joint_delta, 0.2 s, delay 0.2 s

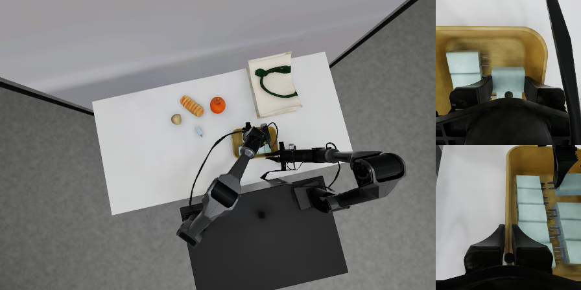R joints -5 121 -26 99 51 -3, 231 -128 63, 12 78 -61, 99 -11 5, 8. L joints -47 141 -108 5 59 48, 352 -37 61, 10 -1 -100, 99 -11 10, 47. Camera 291 124 895, 6 -1 -100, -20 -98 -1

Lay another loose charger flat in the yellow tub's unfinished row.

R500500500500500500494 L499523489501488498494
